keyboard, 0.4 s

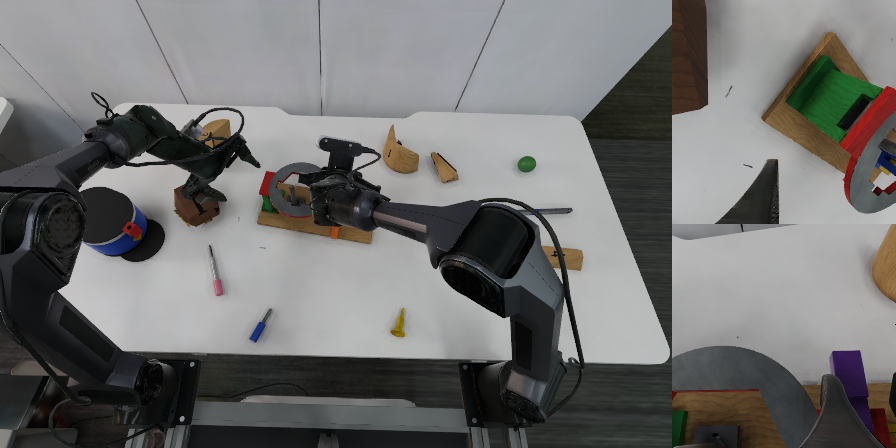R 27 627 424, 12 71 69, 98 1 -19, 32. L -200 609 405, 43 88 18, 72 -46 52, 98. Camera 765, 2 90 44, 100 -2 0

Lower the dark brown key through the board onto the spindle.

L> a45 f5 w1 k2 e1 j11
